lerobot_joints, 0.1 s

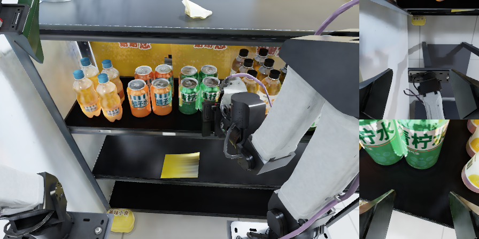R joints 22 95 10 67 8 2, 325 -121 335, 92 23 -31, 24 -97 0, 78. L joints 18 70 100 -93 8 16, 190 278 608, 46 0 -89, 1 -100 0, 87. Camera -139 -32 790, 71 4 -71, 6 -100 0
{"right_j1.pos": 22.1, "right_j2.pos": 94.8, "right_j3.pos": 9.9, "right_j4.pos": 66.6, "right_j5.pos": 7.6, "right_j6.pos": 2.3, "right_grip.pos": 90, "left_j1.pos": 18.0, "left_j2.pos": 70.4, "left_j3.pos": 99.9, "left_j4.pos": -92.7, "left_j5.pos": 8.2, "left_j6.pos": 15.7, "left_grip.pos": 100}

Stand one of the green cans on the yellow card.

{"right_j1.pos": 21.2, "right_j2.pos": 95.4, "right_j3.pos": 12.2, "right_j4.pos": 67.8, "right_j5.pos": 5.8, "right_j6.pos": 1.6, "right_grip.pos": 89, "left_j1.pos": 18.0, "left_j2.pos": 70.4, "left_j3.pos": 99.9, "left_j4.pos": -92.7, "left_j5.pos": 8.2, "left_j6.pos": 15.7, "left_grip.pos": 100}
